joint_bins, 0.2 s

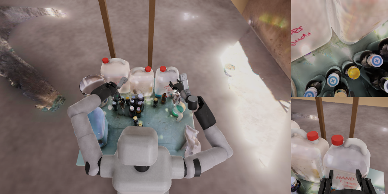R joints 39 56 -32 -104 70 37 -14, 608 -215 336, 88 32 -35, 34 -94 0, 49. L joints -100 28 129 -64 -115 50 0, 576 200 110, 21 -11 -97, -45 -89 0, 44. Camera -166 -13 1310, 55 0 -84, 2 -100 1

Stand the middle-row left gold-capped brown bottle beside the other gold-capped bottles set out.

128 128 128 128 128 128 128 180 130 127 128 130 129 127 127 161
